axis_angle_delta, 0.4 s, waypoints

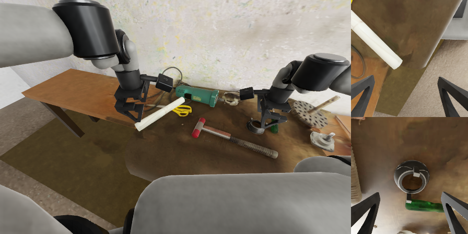R 382 -259 66, -1 1 -100, 94 -33 -2, 88. L 356 179 153, 3 0 -100, -100 1 -3, 89. Base. Camera 62 61 411, 70 2 -72, -1 -100 -3

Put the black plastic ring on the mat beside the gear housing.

right position: 0.2 0.0 -4.7; rotation: -0.32 -0.79 0.53 1.3; gripper: 8.8
left position: 0.0 0.0 0.0
base: 0.0 0.0 0.0
